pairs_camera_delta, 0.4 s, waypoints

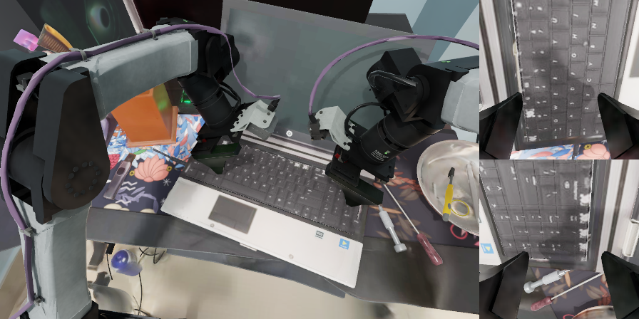R 219 43 522, -31 46 83, 40 -73 55, 83. L -23 -13 586, 44 69 57, -37 72 -58, 87. Camera 547, -6 -50 -86

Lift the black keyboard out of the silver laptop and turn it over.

R: position x=-2 y=+0 z=-11 rotation rx=-3.2 ry=-2.5 rz=+1.9 grip=-1 | L: position x=-14 y=+25 z=-16 rotation rx=-3.5 ry=-2.1 rz=+1.0
